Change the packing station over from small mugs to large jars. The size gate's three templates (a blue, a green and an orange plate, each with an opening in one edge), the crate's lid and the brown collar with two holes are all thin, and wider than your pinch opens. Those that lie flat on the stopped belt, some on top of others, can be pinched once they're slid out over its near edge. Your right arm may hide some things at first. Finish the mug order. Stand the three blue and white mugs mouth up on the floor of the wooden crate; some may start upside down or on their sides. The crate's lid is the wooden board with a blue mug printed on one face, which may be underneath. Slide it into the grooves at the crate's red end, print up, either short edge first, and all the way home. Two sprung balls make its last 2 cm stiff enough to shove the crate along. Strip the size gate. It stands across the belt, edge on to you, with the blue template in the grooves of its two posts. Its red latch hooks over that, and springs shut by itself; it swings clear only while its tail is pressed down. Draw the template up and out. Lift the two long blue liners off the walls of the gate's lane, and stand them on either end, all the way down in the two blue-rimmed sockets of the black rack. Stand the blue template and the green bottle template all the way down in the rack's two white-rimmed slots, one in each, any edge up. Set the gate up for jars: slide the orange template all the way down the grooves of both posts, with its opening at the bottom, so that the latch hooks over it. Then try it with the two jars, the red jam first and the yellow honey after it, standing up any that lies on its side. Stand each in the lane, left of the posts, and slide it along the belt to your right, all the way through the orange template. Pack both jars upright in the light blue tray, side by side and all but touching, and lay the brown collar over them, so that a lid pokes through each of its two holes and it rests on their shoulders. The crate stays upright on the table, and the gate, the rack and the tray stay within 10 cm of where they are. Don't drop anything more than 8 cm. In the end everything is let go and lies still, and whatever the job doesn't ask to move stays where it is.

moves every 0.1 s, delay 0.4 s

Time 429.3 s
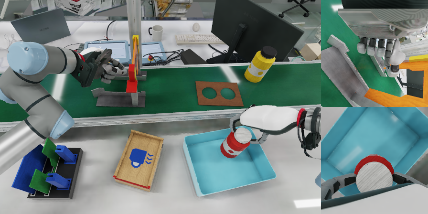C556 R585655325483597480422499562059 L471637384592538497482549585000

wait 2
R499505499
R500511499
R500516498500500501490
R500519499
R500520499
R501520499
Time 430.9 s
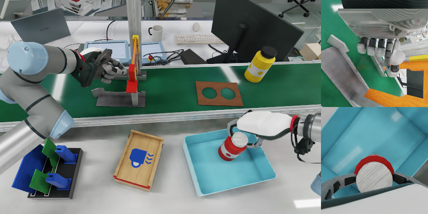C556 R585664325483596480421499562059 L471637384592538497482549585000

R500500500500500501521
R500501500500500500507
R500500500500500500505
hold
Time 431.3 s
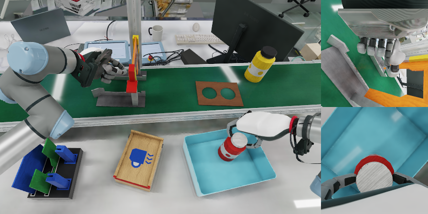C556 R585665325483596480421499562062 L471637384592538497482549585000

hold
R500494500
R500488500
R500483500
R500478500
R501476500
R501477500
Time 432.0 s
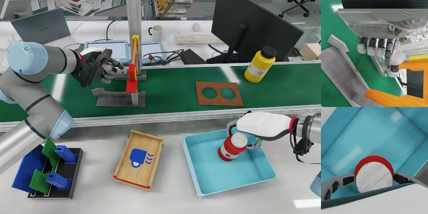C556 R585665325482596480421498562067 L471637384592538497482549585000

R501483500500500500509
R501488500500500500509
R501493500500500500507
R501496500500500500505
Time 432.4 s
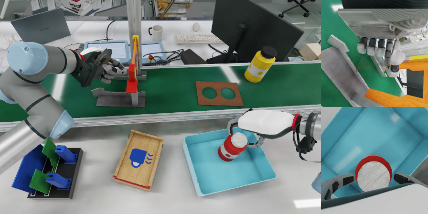C556 R585660325482596480421498562067 L471637384592538497482549585000

R501497500500500500505
R501498500
hold
hold
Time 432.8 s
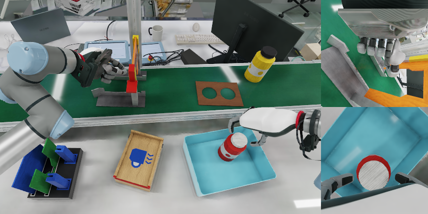C556 R585657325482596480421498562071 L471637384592538497482549585000

hold
hold
hold
L491494502500498500500
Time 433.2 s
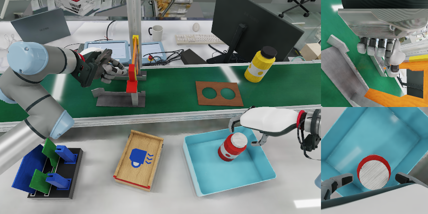C556 R585656325482596480421498562072 L471637384592538497482549585000

L469476507500494501500
L436450512500487501500
L400420513500480502500
L412430510500482502500
L390412503500478501500
L417434499500483501500
L399418490501479500500
L387408479501475499500
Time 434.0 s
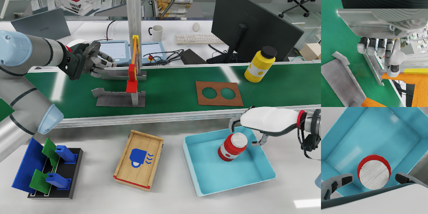C556 R585656325482596480421498562072 L458627387592539505474549583000

L407424480501479499500
L403421471501478498500
L412429466501479498500
L427441468501483498500
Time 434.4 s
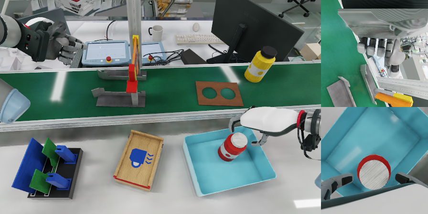C556 R585657325482596480421498562072 L435608387589540520461549578000

L448458476501487499500
L469474484500492499500
L484486491500496499500
L492493495
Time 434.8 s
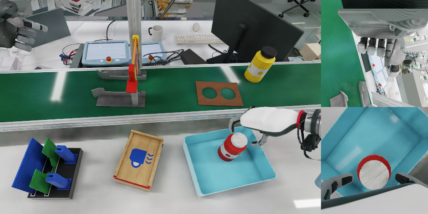C556 R585657325482596480421498562072 L411589382585539537447549570000

L496497498
L498498499
hold
hold
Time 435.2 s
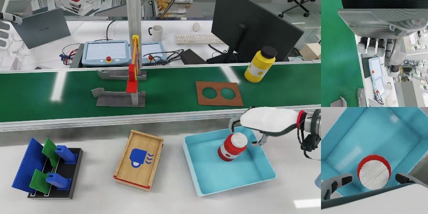C556 R585657325482596480421498562072 L401581377582538544442549565000

hold
hold
hold
R502497512502500498500
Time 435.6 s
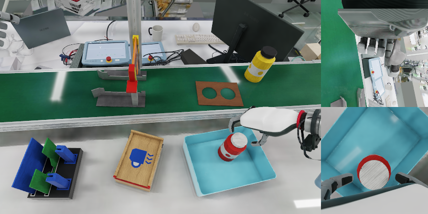C556 R585657325482596480421498562072 L401581377582537544442549565000

R509487546507502495500
R521469593513504490500
R537442642520506484500
R533446625517506486500
R527456594513504489500
R537433610515506486500
R530446582512504490500
R546413612516506485500
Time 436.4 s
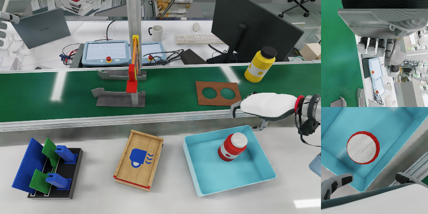C556 R589651343489599489423498564072 L401580377582537544442549565000

R538428587512505488500
R550402601514507485500
R539423575511505489500
R544411576511506488500
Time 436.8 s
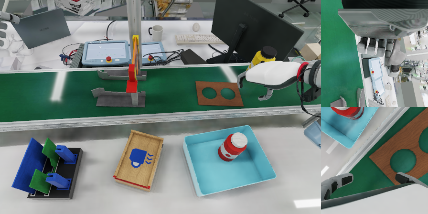C556 R597637368499600501425499567072 L401581377582537544442549565000

R539421562509505490500
R530439545507504493500
R520459528504503495500
R511477515503502497500
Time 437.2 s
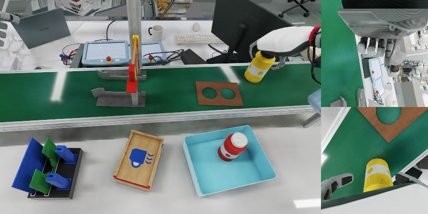C556 R607618391511599512429499570072 L401581377582537544442549565000

R506488507
R503494504
R502496502
R501497501
